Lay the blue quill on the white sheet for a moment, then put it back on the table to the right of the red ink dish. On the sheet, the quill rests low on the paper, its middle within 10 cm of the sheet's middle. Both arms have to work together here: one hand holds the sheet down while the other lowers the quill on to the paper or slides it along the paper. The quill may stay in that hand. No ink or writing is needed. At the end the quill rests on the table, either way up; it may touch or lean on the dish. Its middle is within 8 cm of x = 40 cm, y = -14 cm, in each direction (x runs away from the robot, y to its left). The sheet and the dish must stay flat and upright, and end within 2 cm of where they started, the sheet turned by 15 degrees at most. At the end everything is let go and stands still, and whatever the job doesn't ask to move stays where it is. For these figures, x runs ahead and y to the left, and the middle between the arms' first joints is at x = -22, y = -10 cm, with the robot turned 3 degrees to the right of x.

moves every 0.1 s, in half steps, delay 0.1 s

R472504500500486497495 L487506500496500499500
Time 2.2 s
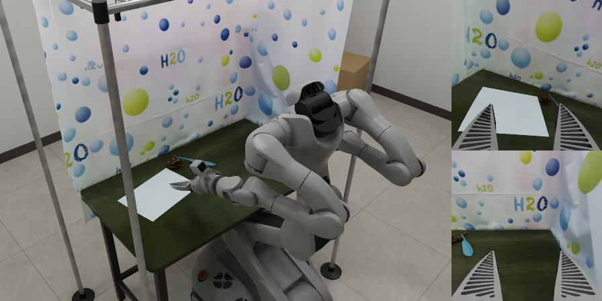C534 R556766680442537573578500562119e641724542 L453762596440535572566471569119e569724481

R440508500497470495495 L476512498493500499500
R416508501497460495490 L465514502490500500484e442554492
R404504504498458493493 L459516503488500498484e425560488
R395510505499458492490 L455520507486502501478
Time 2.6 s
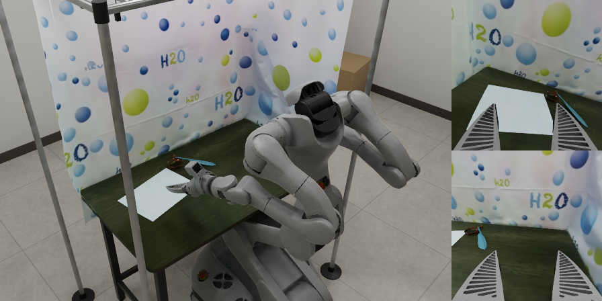C534 R544769680430542558563499577108e643738556 L447766595440541569565474572105e562731482

R390510505499458492494 L450524508484500500485
R386512507498460490491 L445534507483500499477
R377512508498460490494 L444536506483500499484e401570530
R372514508499464489490 L444538506483500499477e400554524
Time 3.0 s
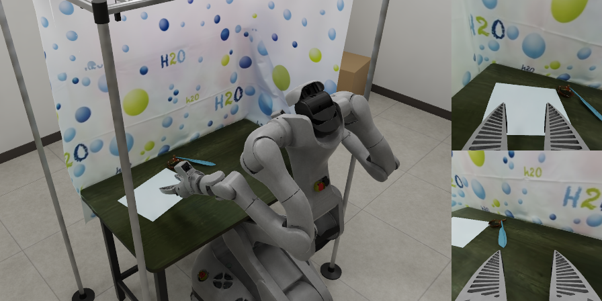C534 R522774678419549534538499592095e640756589 L437773594440549563564483575071e547746486

R373516513500468490493 L446540502480500499485
R375516514500474490490 L453540503482500500477
R376518515500480490494 L458540504484500500484
R378518514500486490491 L462542500484498500477
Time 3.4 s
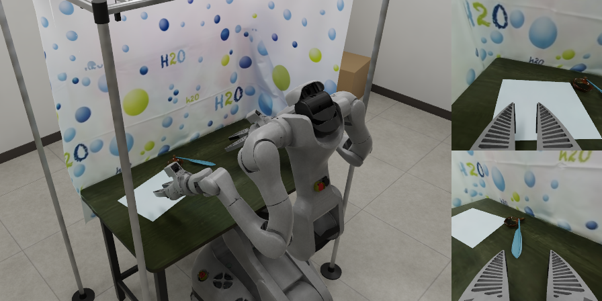C534 R496781676418556514517500599081e625761619 L427782595440558556564492577037e530754491

R378518516500492490494e393488583 L466538498486498499485e440510510
R385518514501498493490 L471534497488500498477e448502501
R392518512502502494494 L474532497490500500485
R408518505499504494491 L480528499494500501500
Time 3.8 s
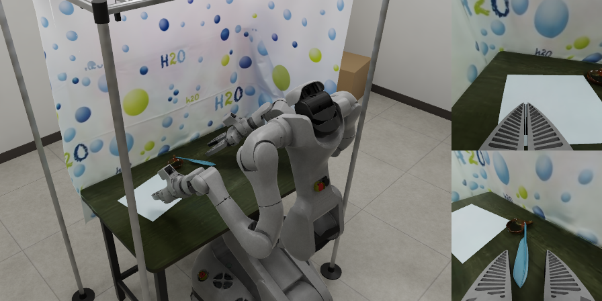C534 R473788676422562508511500599068e605760632 L421789595441563550563498577001e520756493

R422514501499506494494 L484526497
R442512502501504498490 L487520497
R456508497500502500494 L491518498e481486479
R476502504 L496510499e483490483
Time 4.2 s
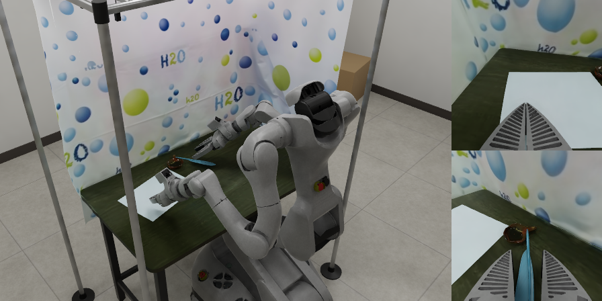C534 R459793675424565510514500599055e591759632 L419794595440564549563499578000e518756492

R489496501e498496509 L497504497
R496498505e505498509
R499498507
R499496504
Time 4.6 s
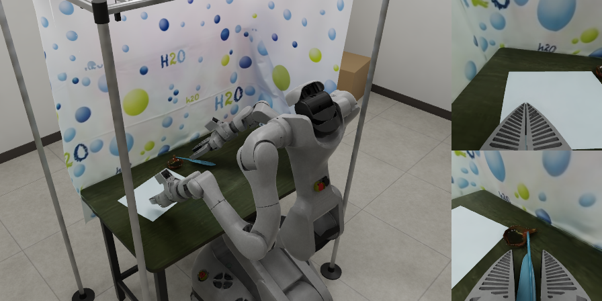C534 R457793675424565510514501599054e590758633 L418794595440564549563500577000e516754490

R500496503
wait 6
R486514501500498500485
R473530504500498500485
R471536504500498500481
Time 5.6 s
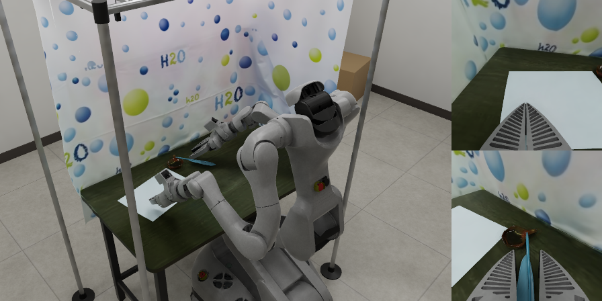C534 R456794676424565511514500599042e589758633 L418795594440564549563500577000e516754490

R473534504500498500489
R482526500500498500495
R488518498
R494510498499500502485
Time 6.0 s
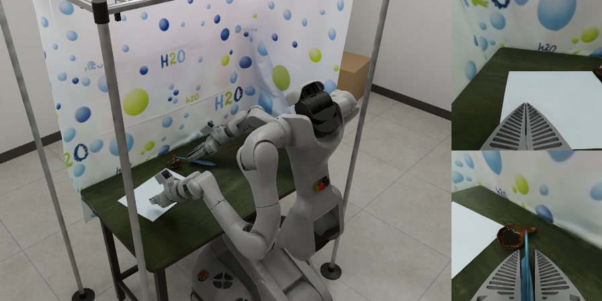C534 R452801677424565510513500599025e587758634 L418795594440564549563500577000e516754490

R497504497499500502485
R501504496500500500483
R503506497498500499491
R501506496498500499493
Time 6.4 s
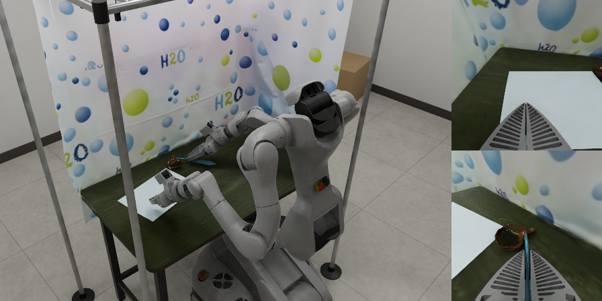C534 R451801677424564510513500599007e587758633 L418795594440564549563500577000e516754490

R503504497500500500494
R503492497500500500494e504496511
R501478498500500500495e500494516
R498460499
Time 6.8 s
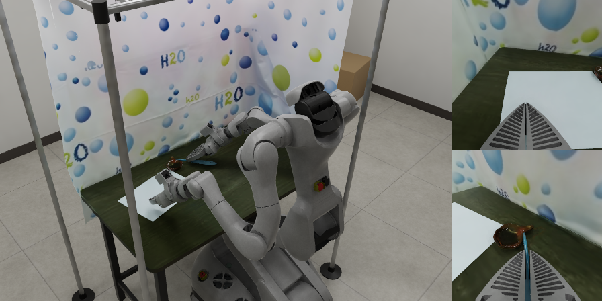C534 R451800676424564509513501599006e587758634 L418795594440564549563500577000e516754490

R492446494
R487446487
R486450483
R489470488
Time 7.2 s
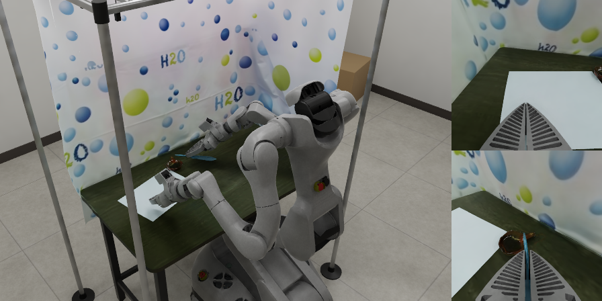C534 R450792674424565510513500599006e585756635 L418795594440564549563500577000e516754490

R494484498
R499494502
R499494502
R499494502
R499494502
R499496502
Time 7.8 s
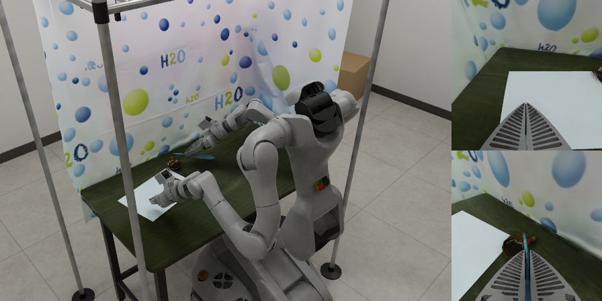C534 R450790673424565510513500599006e583756635 L418795594440564549563500577000e516754490

hold
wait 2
R485492477499496502506 L500500500500500500506
R471486453500492503500
R454484424500486503500 L500514500
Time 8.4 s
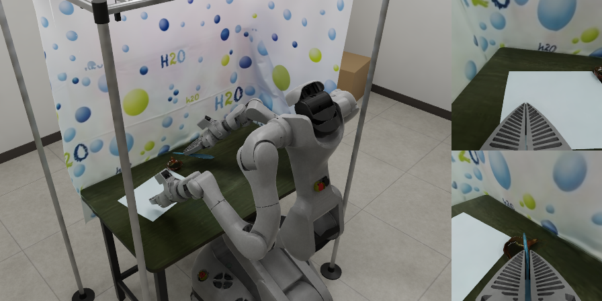C534 R448789671424564509511500599006e582756634 L418795594440564549563500577000e516754490

R444482408499484504500 L500526500
R436486401501484506500 L503530497e491484477
R434490397501484506500 L503528497e488484477
R434496397501484506500 L501526498
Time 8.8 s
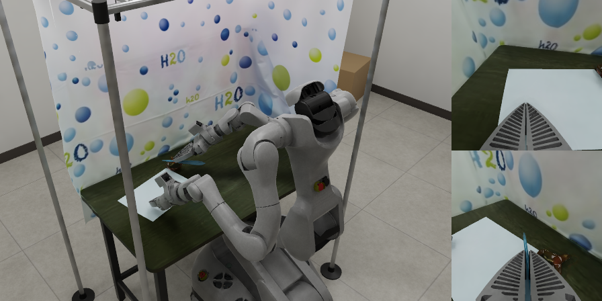C534 R437786651421562500500501600006e577755631 L418799594440563549563500578000e516753488

R433502399501484506500 L501522498
R438514405501484506500e473492486 L501514498
R441522411501484506500e477492487 L501512498
R451534431499490504500 L503508500
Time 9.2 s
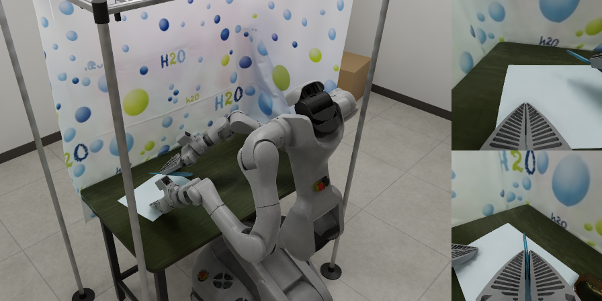C534 R424788631420559491488500599006e571754626 L418802594440564549563499578000e515751486

R459540443 L503504500
R472544459 L503504500e488494493
R481548469 L503504500e486492491
R490542484 L503504500
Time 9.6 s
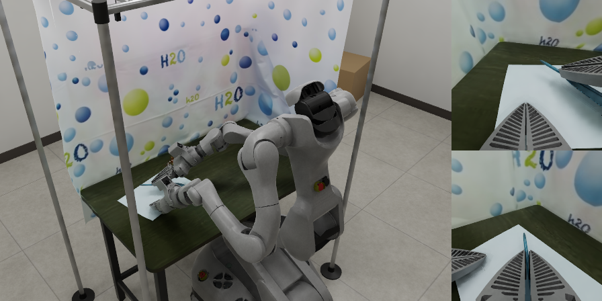C534 R417795621419558488485500599006e567753622 L418802594440563549563500578000e515751485

R496534489 L503504500
R499522494 L503504500
R502518494
R504514495
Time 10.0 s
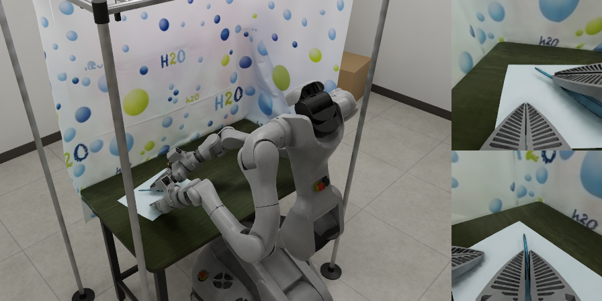C534 R415800620419557488486501599006e567753620 L418802594440563549563500578000e514750484

R504514495
R504514495
R504512495
R504512495 Le489494494
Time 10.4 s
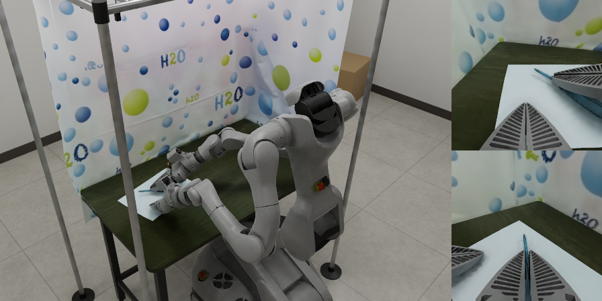C534 R415800620419557488486501599006e567753620 L418802595440563549563500578000e514750484

R504512495 Le488494493
R504512495
R503506497
R501504498
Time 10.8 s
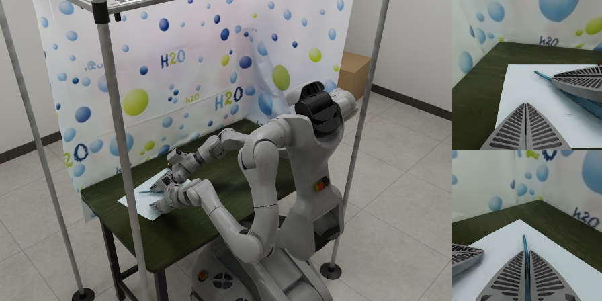C534 R415801619419558488486500599006e567753620 L418802595440563549563500578000e513749483

hold
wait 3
R505480504
R508458509
R531444538500506500500 L503480497
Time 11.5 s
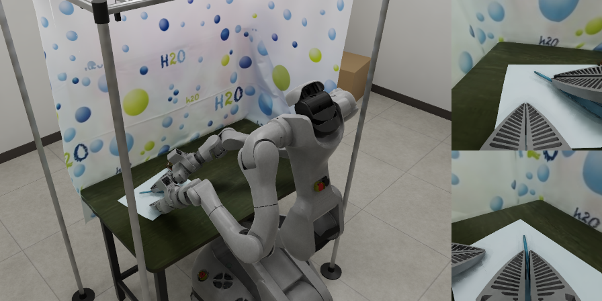C534 R416801619419558488485500599006e567753620 L418802595440563549563500578000e513749483

R552440563502512501500 L505458497
R571458587501522498500 L519428492500500500514
R579476596500526497500 L529406490502500501510
R581488600498528499500 L539414488500500503531e516502500
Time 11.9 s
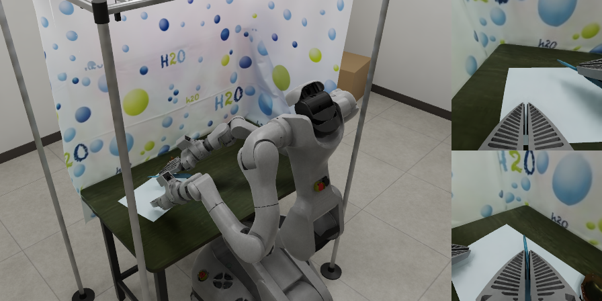C534 R426789633418557497496500600006e574756622 L421794592441565548563500578007e514750484

R580496602500528500500 L543428486500500503525e518494491
R576504603498528499500 L532448483500500503538
R573506606498528499500 L528462484502500501527
R567510607500528497500 L516478493502500501514
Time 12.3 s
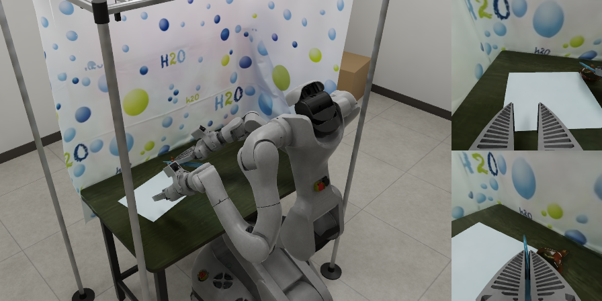C534 R441787655419557513516500599006e582760620 L429782589441565548563500578052e517750484

R563516606500526497500 L504490498e487478471
R554522598500524500500 L497492500e476470463
R546528595500524500500 L496496499
R535536578500514500500 L497496500
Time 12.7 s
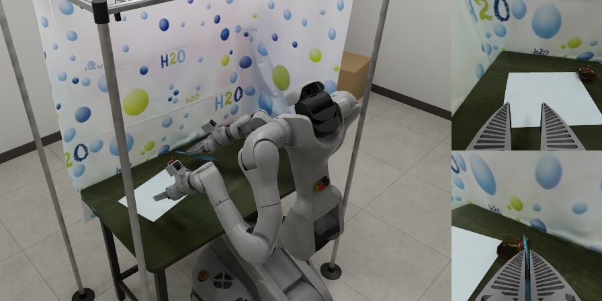C534 R453790676423558527534500594006e587762619 L431781588441565548563500577059e517747480

R525542564 L497494500e481476476
R516544547 L497494500e471466466
R512542533
R506530521
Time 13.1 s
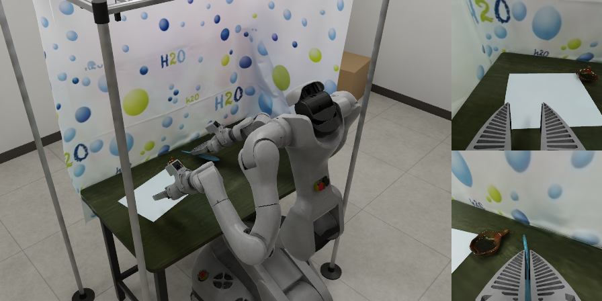C534 R457798687424558530537500593006e591762621 L430780588440564549563500577059e514744477

R505524512 Le473466473
R501510506 Le473466473
R500504503
hold
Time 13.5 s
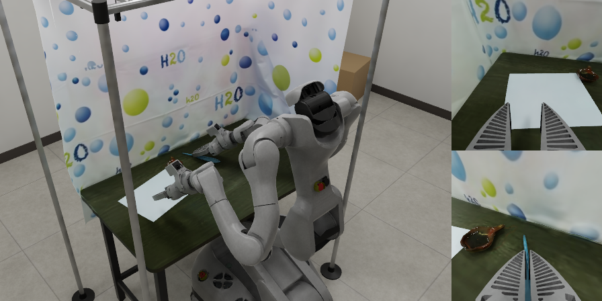C534 R457802689424558531538500593006e592762622 L430780588440564548563500577059e512741474

hold
hold
hold
hold
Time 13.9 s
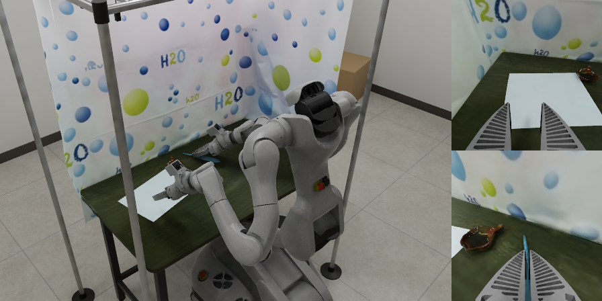C534 R458803689424558531538500593006e592762622 L430780588440564549563500577059e511740474

hold
hold
R500498500500500500531
R500498500500500500531
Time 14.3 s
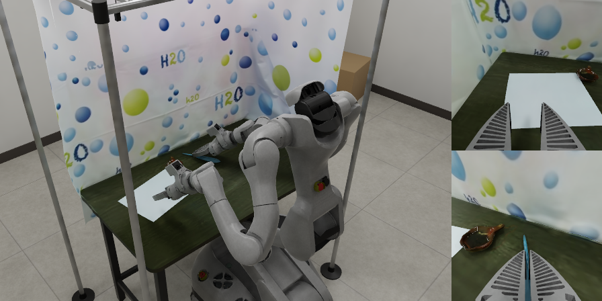C534 R458803689424558531538500593012e592762622 L430780588440564549563500578059e511740474

R500498500500500500518
hold
R504482498500500500510
R511464496500500500510
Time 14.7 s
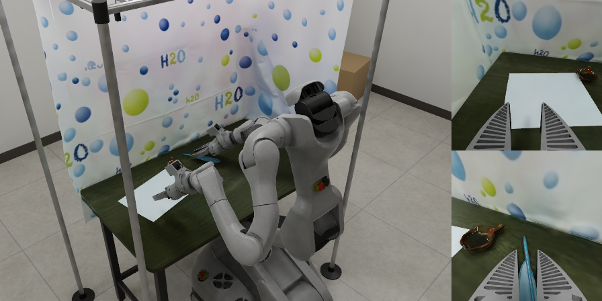C534 R458802689424558530538500593037e592762622 L430780588440564549563500578059e511740474

R522444492500502500515
R533436488500502500511
R538444482500500500515
R542454480500500500511
